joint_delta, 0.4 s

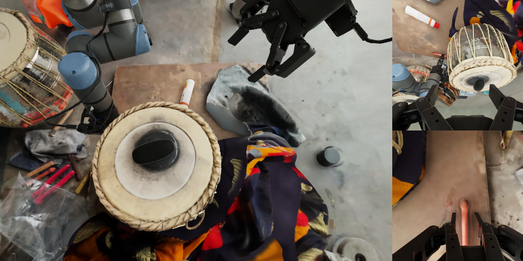R joints -88 -99 -128 -34 86 21, 477 -413 57, 15 -6 -99, -35 -94 0, 32. L joints -93 -101 -73 -90 51 -100, 575 -62 442, 4 -64 -77, 100 7 0, 84. Camera 795 -213 755, -33 10 -94, 27 96 1

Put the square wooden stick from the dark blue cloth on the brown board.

R500527513462500500499 L500500500500500500501
